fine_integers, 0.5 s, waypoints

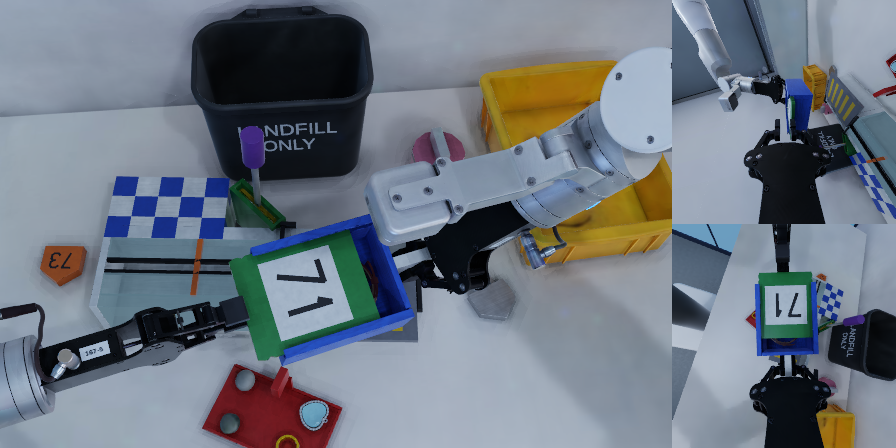R 485 -94 199, 3 56 -83, 93 29 24, 10. L 427 53 236, 31 -95 -7, 20 14 -97, 17. Camera 203 -19 744, 51 -2 -86, -4 -100 0
48469,-9357,19910,-15513,-22613,-7269,1000,42671,5273,23553,-839,20616,-18425,1659

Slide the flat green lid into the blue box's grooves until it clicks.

48467,-9354,19912,-15503,-22609,-7270,0,43316,3343,23422,-838,20610,-18417,1767
